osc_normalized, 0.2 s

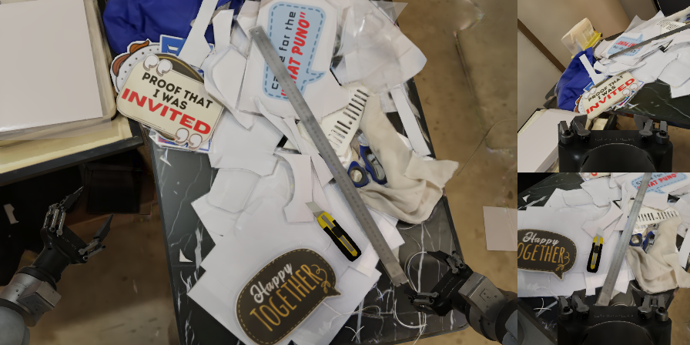R 317 -244 152, 41 35 -85, 75 -66 9, 72. L 428 338 155, 83 -35 -43, -55 -62 -56, 74. Camera 197 36 1245, 26 0 -97, 2 -100 0

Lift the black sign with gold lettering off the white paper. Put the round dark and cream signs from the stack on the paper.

[-0.013, 0.131, -0.100, -0.078, 0.073, 0.163, -0.19, 0.147, 0.002, -0.084, 0.136, -0.103, -0.142, -0.24]
